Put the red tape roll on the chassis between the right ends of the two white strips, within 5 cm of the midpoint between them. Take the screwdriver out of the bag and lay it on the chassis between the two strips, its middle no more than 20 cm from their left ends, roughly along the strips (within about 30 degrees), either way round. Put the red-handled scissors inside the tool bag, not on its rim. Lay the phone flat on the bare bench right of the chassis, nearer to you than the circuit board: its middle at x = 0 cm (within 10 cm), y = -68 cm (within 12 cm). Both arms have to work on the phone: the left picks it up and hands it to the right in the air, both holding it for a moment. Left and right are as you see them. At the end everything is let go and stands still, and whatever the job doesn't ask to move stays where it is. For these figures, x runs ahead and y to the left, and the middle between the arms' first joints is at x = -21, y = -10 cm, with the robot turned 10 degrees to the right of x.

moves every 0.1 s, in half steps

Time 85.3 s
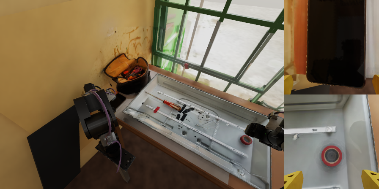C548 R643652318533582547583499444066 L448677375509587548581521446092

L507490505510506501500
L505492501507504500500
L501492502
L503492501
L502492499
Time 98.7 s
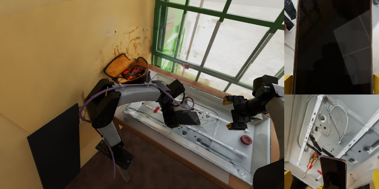C548 R603636334488593536494535407092 L549659344541591501506498400089

R478530499490504503500 L606454499506508478490
R487534498488504503500 L598456499506508478490
R496538498485504502500 L591456498506506478490
R497538499485504502500 L592458496504506479490
R497542499485504502500 L585460495504506479490
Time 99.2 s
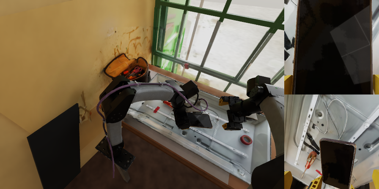C548 R600639335487593533494532406092 L563659343542591498498499400089

R498536497485504502500 L574460497502504480490
R500532496487502501500 L568458498502504480490
R500530496487502501500 L557458499502502480490
R500530496487502501500 L551460496502502480490
R500528496487502498500 L548462495502502483490
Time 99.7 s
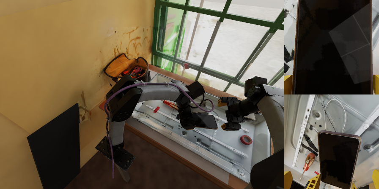C548 R600641336486594531493530405092 L568658342543590498496499400089

R500528496487502498500 L553460495501502481490
R500526496488502500500 L554460494501502481490
R500528496487502501500 L550462494502502483490
R500528496487504501500 L545462495502502483490
R500524496488502500500 L539462496500502484490
